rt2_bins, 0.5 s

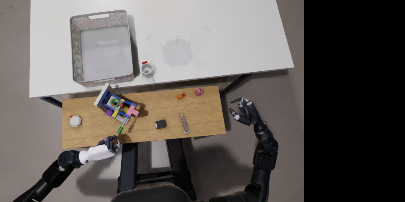R 333 -364 189, 28 91 31, 85 -39 35, 19, tips -54 92 159, -59 133 171, -48 91 112, -66 101 104, -85 106 97. L 293 123 107, 74 -60 -31, -51 -80 32, 0, tips -4 104 160, -6 136 166, 13 109 112, 26 107 111, 47 108 113. Camera 208 -24 1061, 22 -3 -97, -16 -99 -1

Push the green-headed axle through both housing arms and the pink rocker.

0 128 128 128 128 127 127 189 128 128 128 128 128 128 128 128 128 128 128 128 128 128 128 129 128 129 128 128 128 255 128 128 128 128 128 128 128 128 128 128 128 128 128 128 128
